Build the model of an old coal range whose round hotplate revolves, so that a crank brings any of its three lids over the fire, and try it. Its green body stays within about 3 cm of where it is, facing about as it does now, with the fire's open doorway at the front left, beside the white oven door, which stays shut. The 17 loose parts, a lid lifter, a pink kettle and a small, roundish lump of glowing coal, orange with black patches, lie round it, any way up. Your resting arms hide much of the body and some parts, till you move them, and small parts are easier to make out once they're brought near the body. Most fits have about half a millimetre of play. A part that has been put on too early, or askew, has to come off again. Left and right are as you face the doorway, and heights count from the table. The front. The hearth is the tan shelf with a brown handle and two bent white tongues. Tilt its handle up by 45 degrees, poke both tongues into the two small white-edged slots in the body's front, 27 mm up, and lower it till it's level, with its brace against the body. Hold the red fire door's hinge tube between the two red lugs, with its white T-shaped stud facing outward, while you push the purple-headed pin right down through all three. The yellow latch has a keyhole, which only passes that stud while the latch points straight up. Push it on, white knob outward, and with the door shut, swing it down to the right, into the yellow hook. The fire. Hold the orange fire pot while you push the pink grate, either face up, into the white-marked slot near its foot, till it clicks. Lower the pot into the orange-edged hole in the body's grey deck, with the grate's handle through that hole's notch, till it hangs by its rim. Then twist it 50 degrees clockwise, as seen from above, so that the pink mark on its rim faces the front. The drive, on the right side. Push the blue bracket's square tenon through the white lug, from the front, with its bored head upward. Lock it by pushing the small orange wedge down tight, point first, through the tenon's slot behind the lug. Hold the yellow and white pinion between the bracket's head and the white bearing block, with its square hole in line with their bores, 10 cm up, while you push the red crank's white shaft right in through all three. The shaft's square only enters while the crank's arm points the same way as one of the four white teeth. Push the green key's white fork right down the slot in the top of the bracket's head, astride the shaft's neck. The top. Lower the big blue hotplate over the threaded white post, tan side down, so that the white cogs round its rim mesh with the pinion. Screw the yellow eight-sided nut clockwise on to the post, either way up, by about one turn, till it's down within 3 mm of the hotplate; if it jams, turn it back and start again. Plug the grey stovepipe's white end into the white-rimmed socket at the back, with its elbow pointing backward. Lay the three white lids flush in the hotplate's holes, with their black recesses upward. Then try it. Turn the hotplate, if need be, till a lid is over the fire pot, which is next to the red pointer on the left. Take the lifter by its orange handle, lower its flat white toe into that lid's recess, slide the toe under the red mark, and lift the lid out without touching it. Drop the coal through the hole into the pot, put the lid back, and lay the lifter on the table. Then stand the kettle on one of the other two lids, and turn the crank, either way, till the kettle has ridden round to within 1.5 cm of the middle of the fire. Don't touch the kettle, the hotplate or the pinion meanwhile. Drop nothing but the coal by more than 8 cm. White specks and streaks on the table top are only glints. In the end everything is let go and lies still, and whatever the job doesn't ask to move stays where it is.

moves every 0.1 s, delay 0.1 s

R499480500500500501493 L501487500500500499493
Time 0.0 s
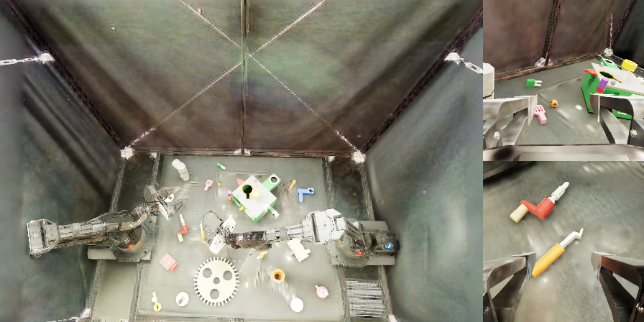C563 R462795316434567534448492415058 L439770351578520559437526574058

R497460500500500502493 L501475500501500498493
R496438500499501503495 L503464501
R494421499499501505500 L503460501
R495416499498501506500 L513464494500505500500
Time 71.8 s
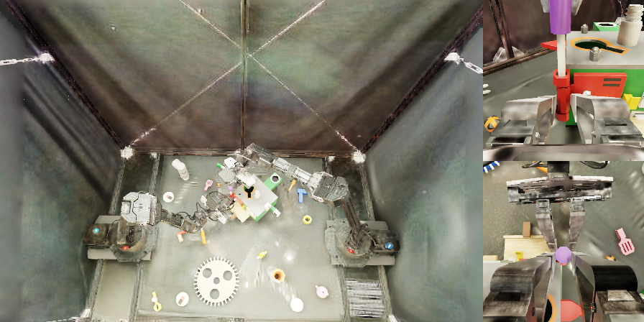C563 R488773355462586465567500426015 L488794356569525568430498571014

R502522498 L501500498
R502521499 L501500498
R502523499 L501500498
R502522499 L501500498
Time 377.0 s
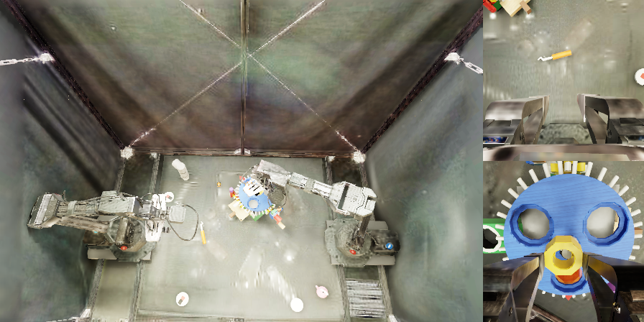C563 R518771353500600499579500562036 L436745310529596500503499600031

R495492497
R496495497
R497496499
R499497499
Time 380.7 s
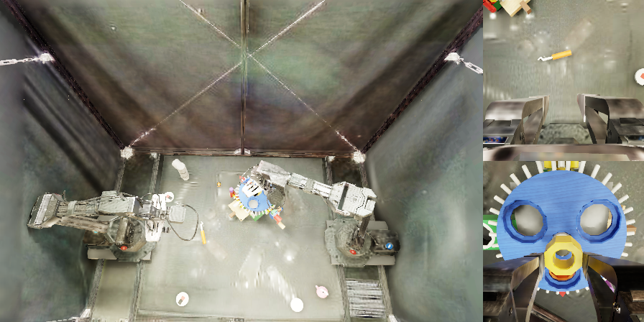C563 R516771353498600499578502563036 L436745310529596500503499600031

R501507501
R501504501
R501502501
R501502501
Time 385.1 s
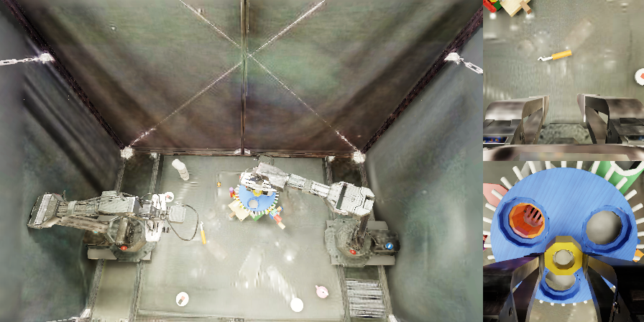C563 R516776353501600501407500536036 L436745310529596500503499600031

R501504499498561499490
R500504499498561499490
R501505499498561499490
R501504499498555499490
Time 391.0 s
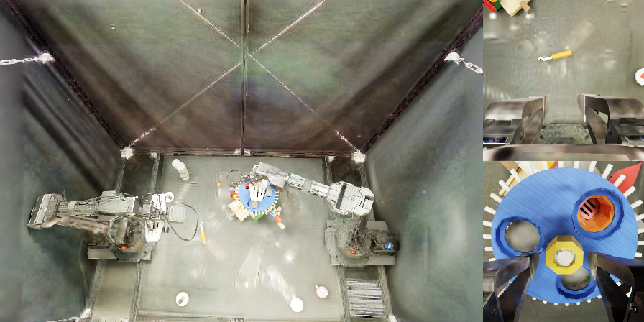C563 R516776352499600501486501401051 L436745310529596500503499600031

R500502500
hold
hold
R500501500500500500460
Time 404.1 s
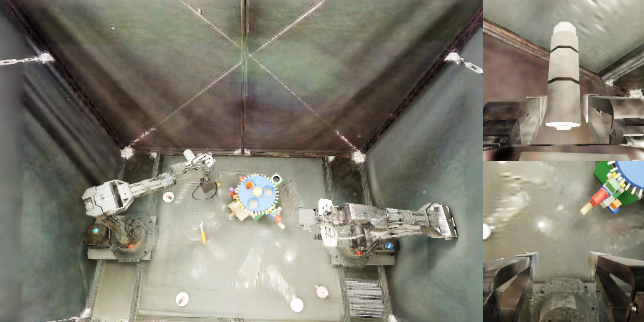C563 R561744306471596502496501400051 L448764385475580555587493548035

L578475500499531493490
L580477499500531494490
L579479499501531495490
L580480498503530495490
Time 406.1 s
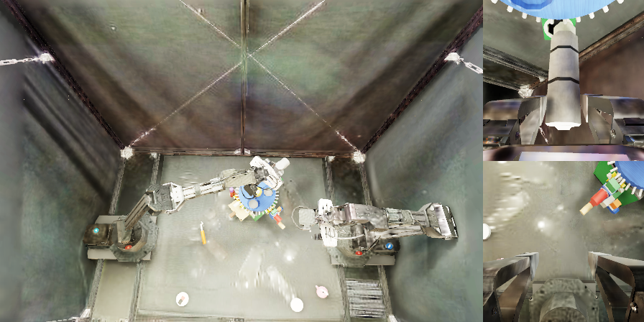C563 R561744306471596502496501400051 L538759374552572546564502424035

L502490497
L501491499
L500491500
L500492501
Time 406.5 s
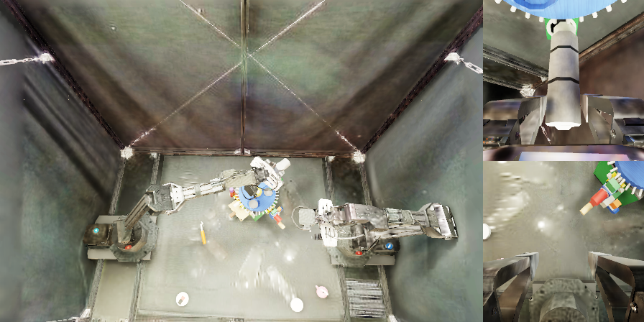C563 R561744306471596502496501400051 L539759373553572545564502423035

L500493501
L500494500
L500494501
L500496501
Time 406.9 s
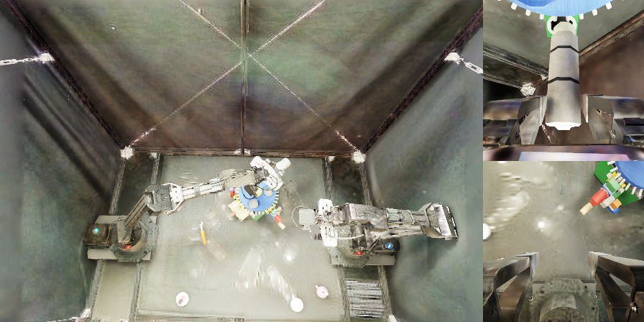C563 R561744306471596502496501400051 L539758373554571546564501423035

L501498500
hold
hold
hold
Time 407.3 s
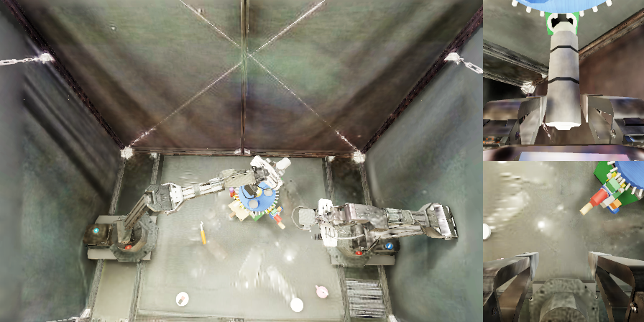C563 R561744306471596502496501400051 L539757373554571546564501423035

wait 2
L499503500499499500490
L500505498
L500505498
L500503499
L499505499
L499504499
L500505499
L499505499
L500504499
L499503499
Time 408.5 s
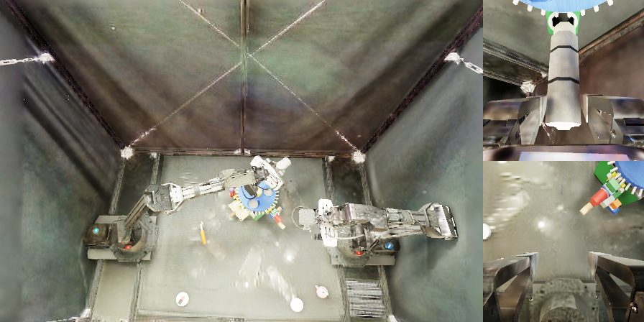C563 R561744306471596502496501400051 L539757373554570546564500423035

L500503499
L499503500
hold
hold
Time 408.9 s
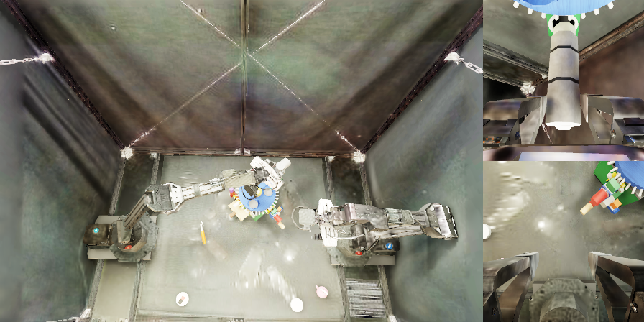C563 R561744306471596502496501400051 L539758373554571546564501423035

hold
hold
L500503500
L500505499499500501490
L500504499
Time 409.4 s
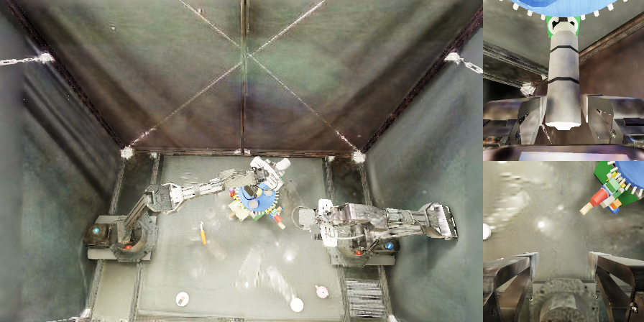C563 R561744306471596502496501400051 L539758373554571546564501423035

L500504499
L500503500
L500504500
L500504500
L500504500
L500504500
L500505500
L500505500
L500505500
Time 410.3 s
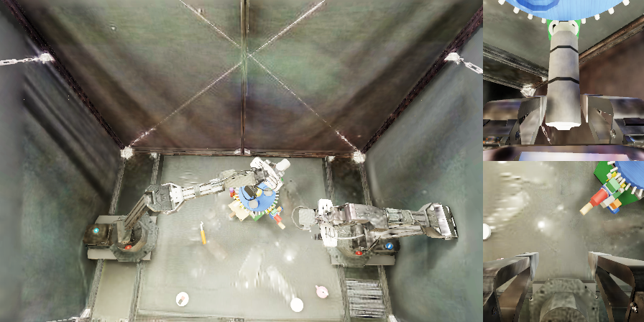C563 R561744306471596502496501400051 L539759372554571545564500423035

L500504501
L500503501
L500504501
L500506501
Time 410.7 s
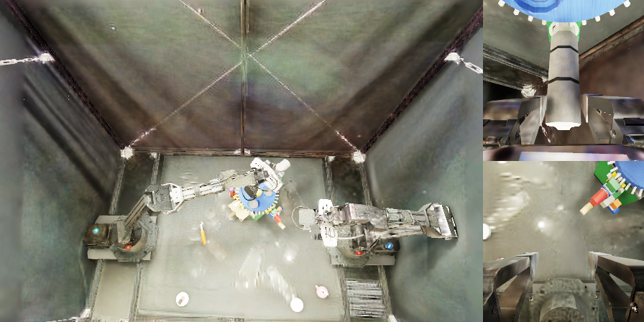C563 R561744306471596502496501400051 L539760372554571545564500423035

L501505501500500499490
L501504501
L500502501
hold
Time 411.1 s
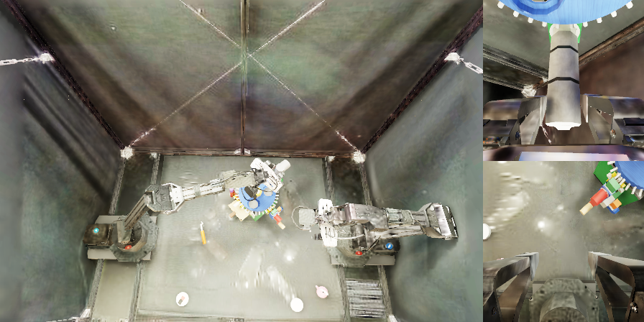C563 R561744306471596502496501400051 L539761372554571545564500423035

hold
hold
L500508500499499501490
L499516500
L499519500
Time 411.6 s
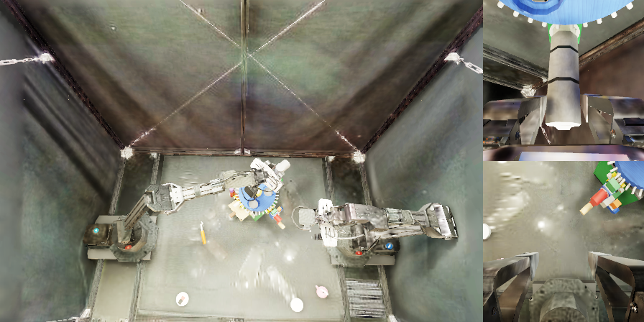C563 R561744306471596502496501400051 L539761373554571545564499423035

L499518499
L500511500
L500505500500500501490
L500504500
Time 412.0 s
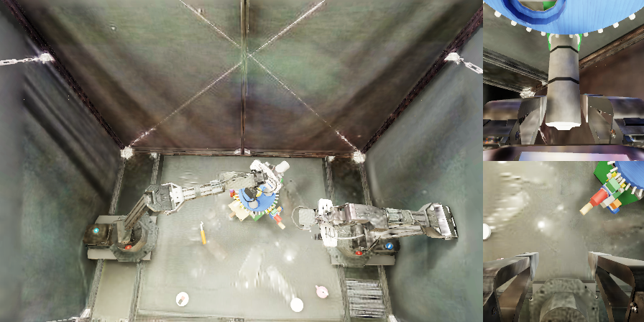C563 R561744306471596502496501400051 L539764373554571545564499424035

L500504500
L500504500
L500504500
L500504500
L500504500
L500504500
L500503500
L501503500
L501503500
L501504500
L501504499
L500503500
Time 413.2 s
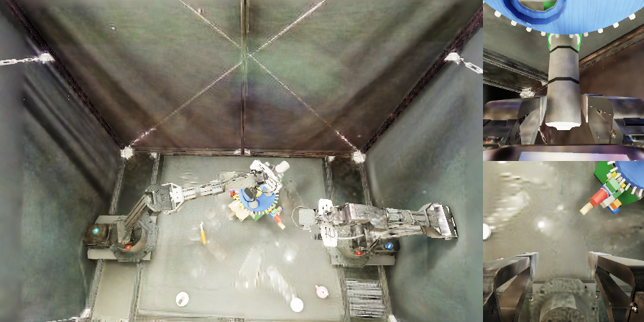C563 R561744306471596502496501400051 L539764373554571545565499424035

L500503500
L499505500
L499505499
L499506499
L500506499
L499506499
L499505499
L499505499
L499505499
L499505499
L499505499
L499505499
L499504499
L499504499
L499504499
L500504499
L500503499
L499504499
L499504499
L499504499
L499504499
L499504499
L499503499
L499504499
L499503499
L500502499
L500501499
L500501499499500500514
L500502499500500500514
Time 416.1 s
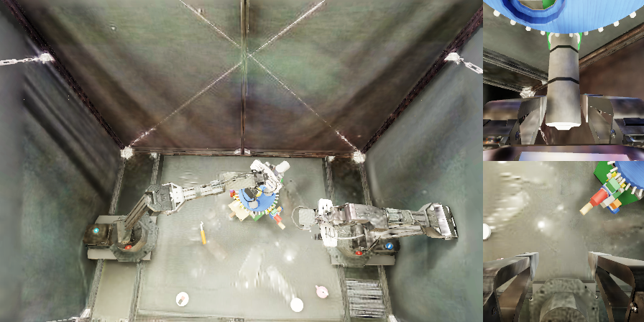C563 R561744306471596502496501400051 L539764373554571545564500423036

L500502499500500500511
L500493501
L501489501
L501489501
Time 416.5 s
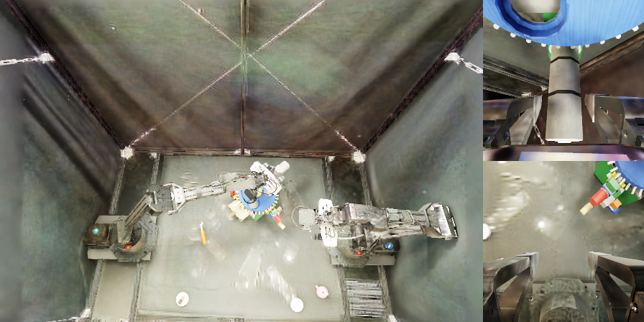C563 R561744306471596502496501400051 L539768372553572545564500424048

L500490501
L500490501
L500491501
L500491501
L500493501
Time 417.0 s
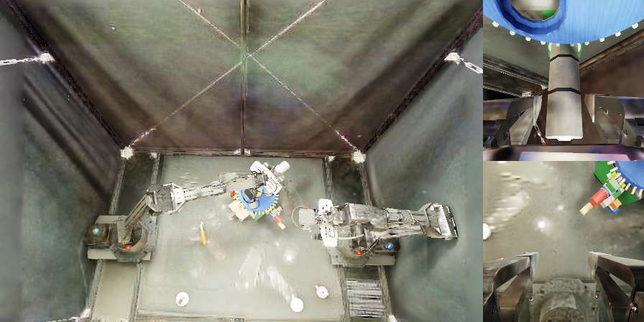C563 R561744306471596502496501400051 L539767372553572545564500423048

L500495501
L500497500
L501498500
hold
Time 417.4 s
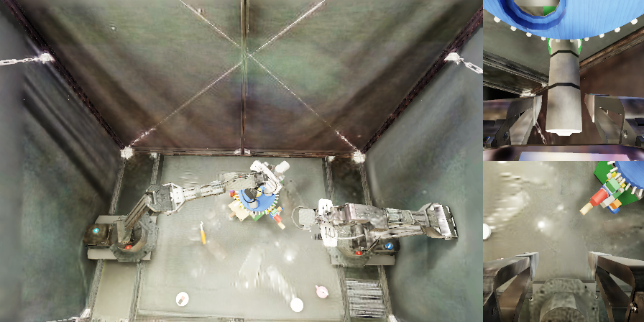C563 R561744306471596502496501400051 L539766372554571545564500423048

L498495498
L495490497
L489485493
L486485488
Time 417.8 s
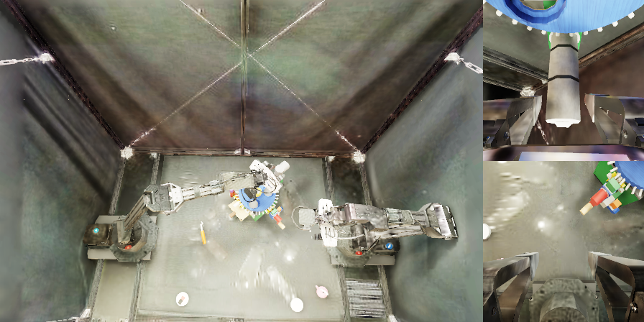C563 R561744306471596502496501400051 L538763372555570545564499424048

L486488486
L487492486
L491498491
L495503496
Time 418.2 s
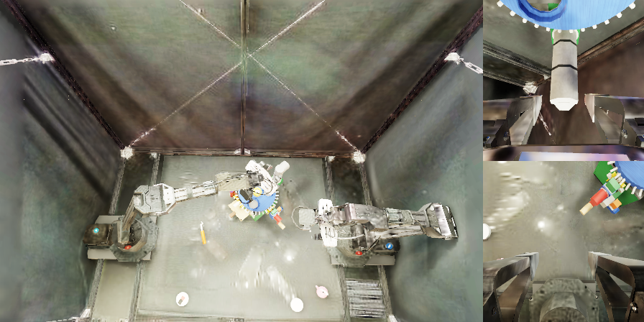C563 R561744306471596502496501400051 L534756368555570545564499423048

L497507499
L497508500
L497508500
L498507500
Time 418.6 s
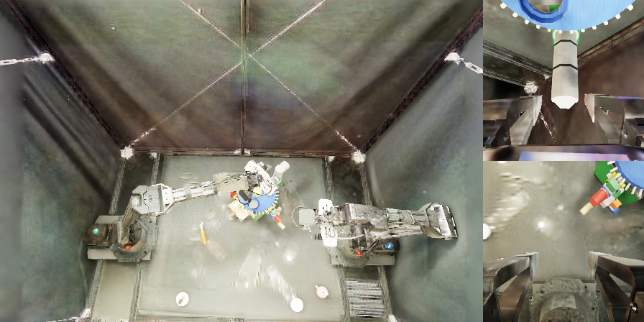C563 R561744306471596502496501400051 L534756367555570545564499423048

L499506500
L500503499
L500503500
L500503500
L500503500
L500503500
L500502500
L500502500
L500502500
L500502500
L500502500
hold
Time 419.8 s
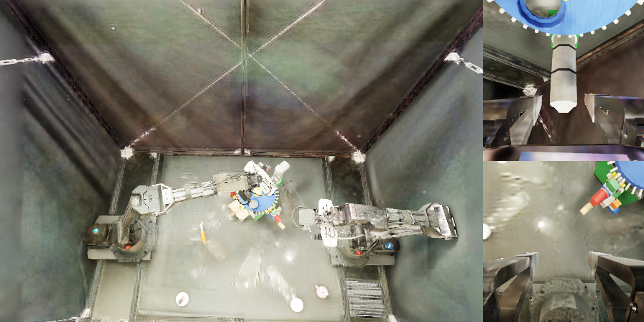C563 R561744306471596502496501400051 L533757367554571545564500423048

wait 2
L486504499493493499511
L471507498487485498511
L456507497482477496506
L447506499479472495500
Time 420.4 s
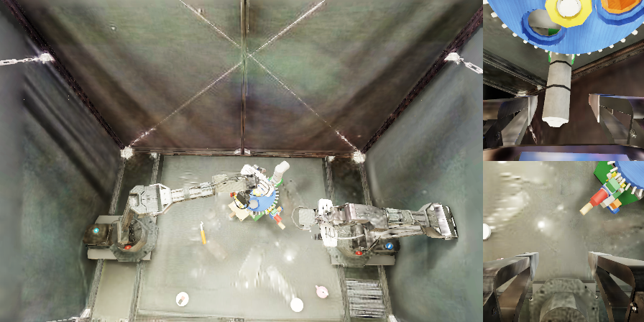C563 R561744306471596502496501400051 L527761366549575543573491432057

L443510501478470495500
L442512502479468495500
L443513501480467496500
L444514499481466496500
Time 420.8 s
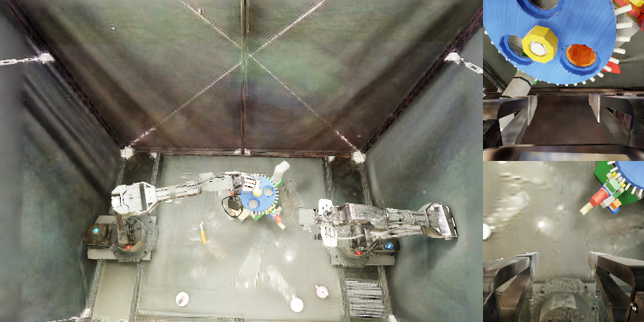C563 R561744306471596502496501400051 L508767365538584538591472469058

L445514498482466496500
L445515499482466496500
L446516499483465497500
L446516500484464498500
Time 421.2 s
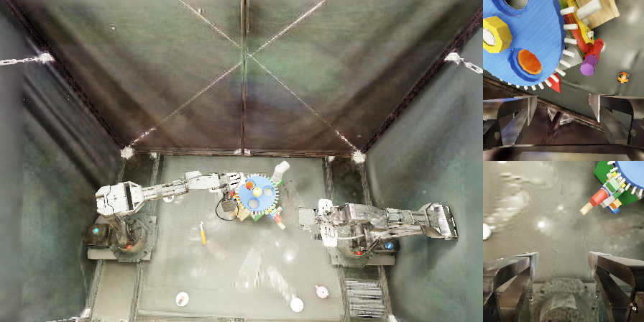C563 R561744306471596502496501400051 L489773364528590533592466517058

L447517499485463498500
L448516498486463498500
L449516498487463499500
L450517498488463500500
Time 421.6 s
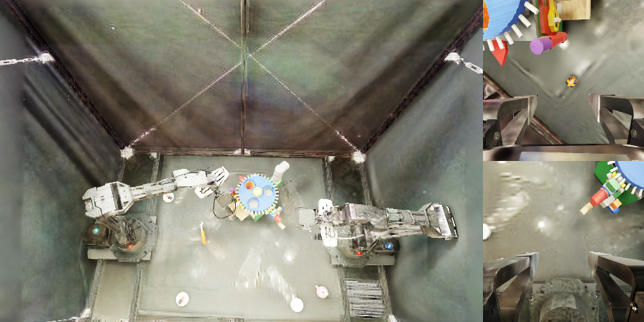C563 R561744306471596502496501400051 L471779363517595526573470562058

L451518498488463500500
L452517498489462500500
L453516497489462501500
L454517497490462502500
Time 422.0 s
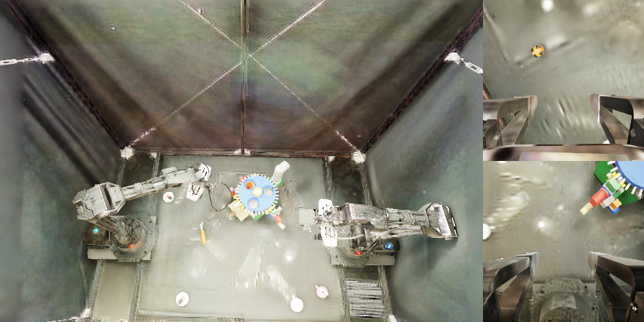C563 R561744306471596502496501400051 L454784362507598518535480592058

L455517497490462502500
L456516497491462503500
L457516497491462503500
L458515496491462504500
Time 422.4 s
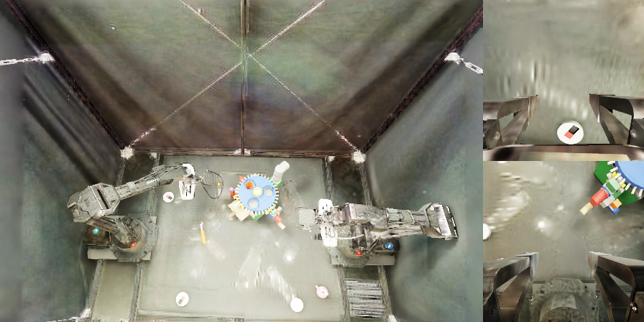C563 R561744306471596502496501400051 L439789361499600509488491599058

L459517496491462505500
L459518495491461505500
L461518495491461506500
L461518494490462506500
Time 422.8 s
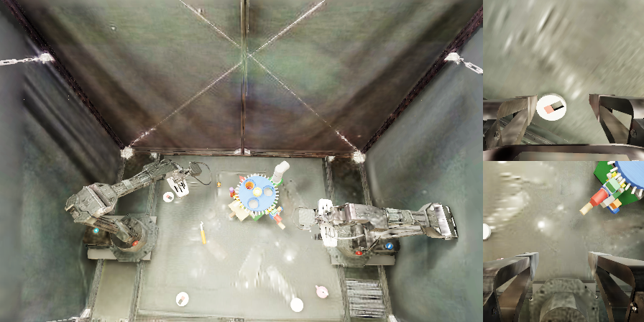C563 R561744306471596502496501400051 L425794360493600498443498582058

L467515496491467505500
L473511498493471504500
L484507498495482503500
L492505497497492502500
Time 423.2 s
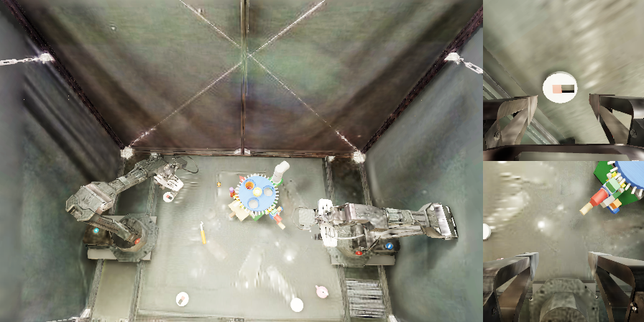C563 R561744306471596502496501400051 L415797360492599488416500554058

L496505496497498501500
L497505496497499501500
L497505497
L497505497
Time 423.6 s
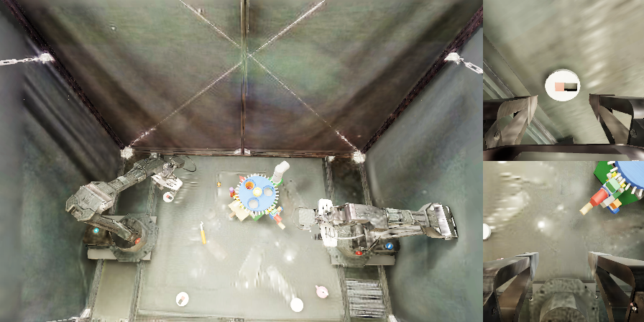C563 R561744306471596502496501400051 L414798360492599487414500550058

L498503498
L499502499
hold
hold
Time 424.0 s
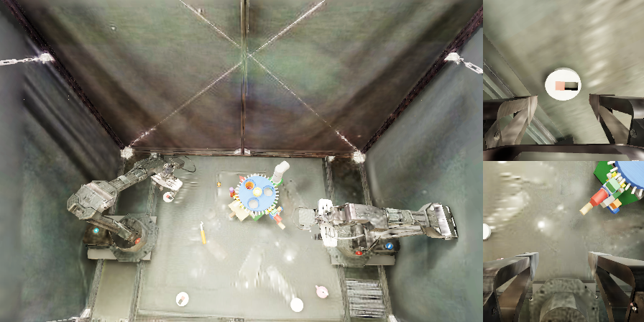C563 R561744306471596502496501400051 L414799360492599485413500549058

hold
hold
L498509497499501501500
L497518494
L496524494
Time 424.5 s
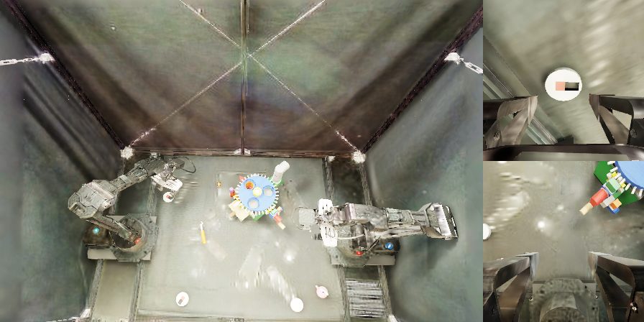C563 R561744306471596502496501400051 L413800359491598484413500549058

L497526495
L499519498
L501512500502501499500
L501506501
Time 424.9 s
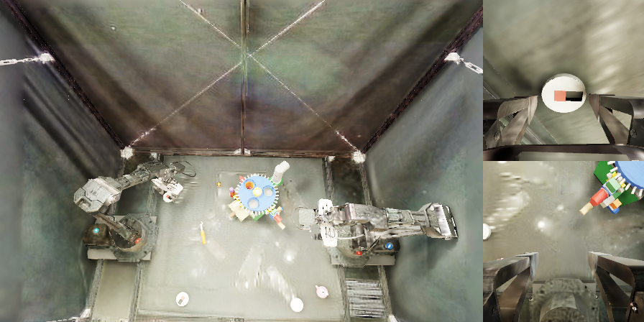C563 R561744306471596502496501400051 L412808358491598484413500549058

L501503500
hold
hold
hold
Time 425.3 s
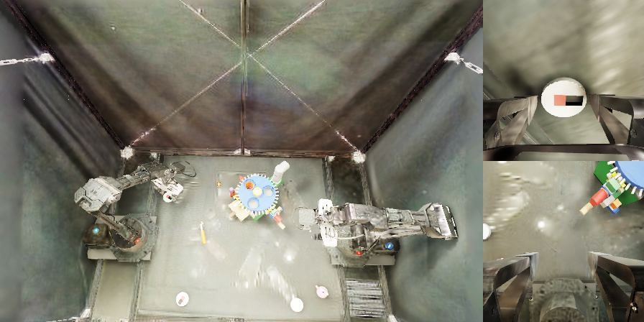C563 R561744306471596502496501400051 L413809358492599485413500550058

L500500499500501500460
L500500499500501500460
L500500499500501500460
L500500500500501500460
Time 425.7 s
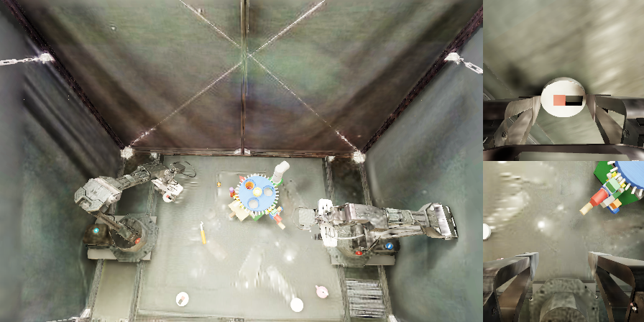C563 R561744306471596502496501400051 L412809358492599485413500550050

L500500500500501500460
hold
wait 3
L502489501
L503479503502500499490
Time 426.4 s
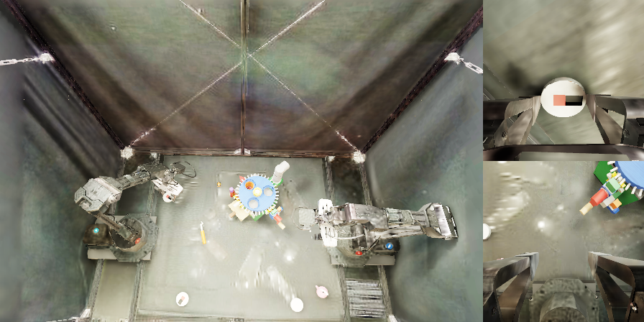C563 R561744306471596502496501400051 L412809358491598485414500551050

L514471497503503498490
L525468492504507497490
L541476478502514499490
L552484469500518501490
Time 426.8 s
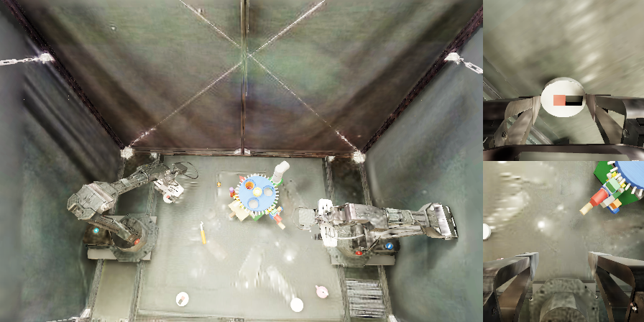C563 R561744306471596502496501400051 L417801354490599486418500557050

L559490463499520502490
L560493462499519502490
L561495462499516501490
L562495462499514501490
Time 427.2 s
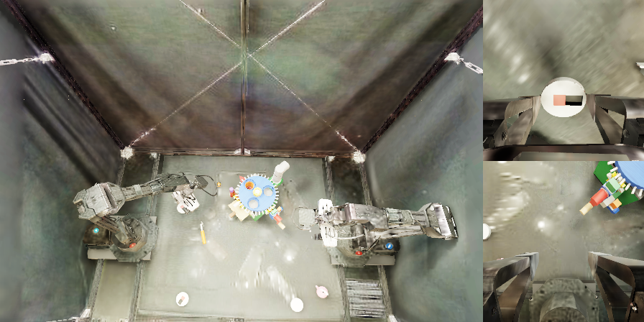C563 R561744306471596502496501400051 L435799340484598488434498575050

L562496461500512500490
L562497461500511500490
L563498460500508499490
L563499460501506498490
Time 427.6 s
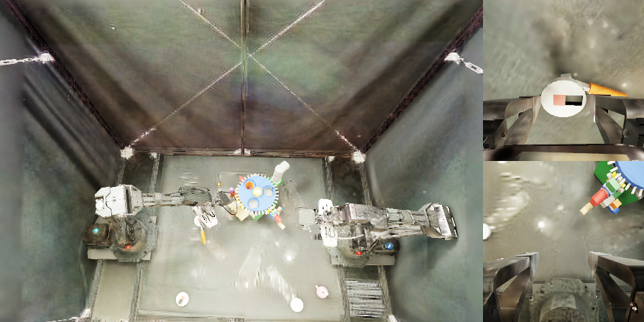C563 R561744306471596502496501400051 L456799325480597490447498585050

L564499459501505497490
L564499459501504496490
L564501459500502495490
L564502459500501495490
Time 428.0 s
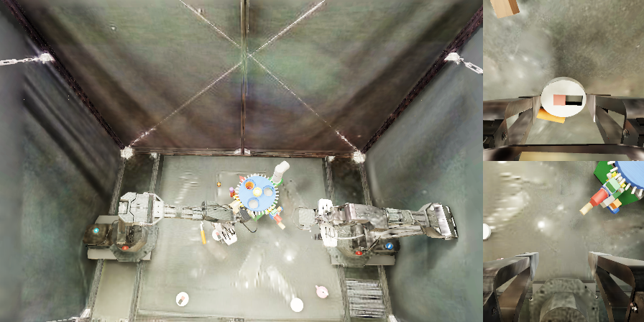C563 R561744306471596502496501400051 L476801311480598492453497588050

L556503464500499496490
L548503469500499496490
L531499482499499496490
L518494493499499496490
